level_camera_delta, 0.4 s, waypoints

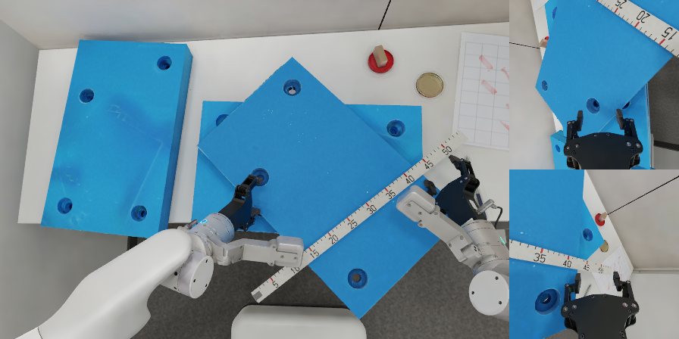R 284 707 121, -4 62 79, 47 -68 56, 61. L -77 712 83, 34 81 48, -12 54 -83, 62. Camera 894, -11 98 19, 99 11 0

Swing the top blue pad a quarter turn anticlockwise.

R505501492499504503501 L491501511501501501499
